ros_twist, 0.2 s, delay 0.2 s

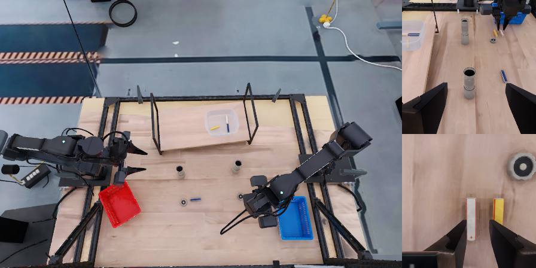R -141 -198 31, -1 14 -99, 100 9 0, 19. L -15 226 204, 1 -89 -46, -100 0 -1, 53. Camera -305 19 1005, 44 0 -90, -2 -100 -1

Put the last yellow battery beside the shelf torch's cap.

right_twist: {linear: {x: 0.194, y: 0.073, z: 0.178}, angular: {x: -0.04, y: 0.02, z: 0.13}}
right_gripper: {position: 0.019}
left_twist: {linear: {x: 0.000, y: 0.000, z: 0.000}, angular: {x: 0.00, y: 0.00, z: 0.00}}
left_gripper: {position: 0.054}
